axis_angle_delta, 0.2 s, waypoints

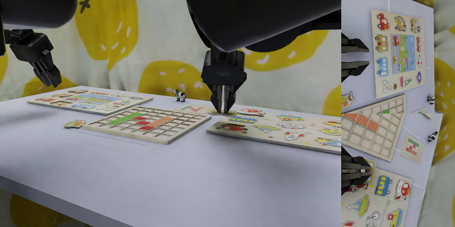R 329 -181 57, 46 17 -87, 33 -95 -1, 7. L 229 249 87, 50 0 -87, 0 -100 0, 20. Camera -329 -446 218, 83 50 -25, 52 -85 0

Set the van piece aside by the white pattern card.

right position: 1.5 3.3 0.0; rotation: -0.16 0.15 0.98 1.3; gripper: 0.0
left position: 0.0 -0.1 -0.1; rotation: -0.10 0.14 -0.99 0.5; gripper: 2.2
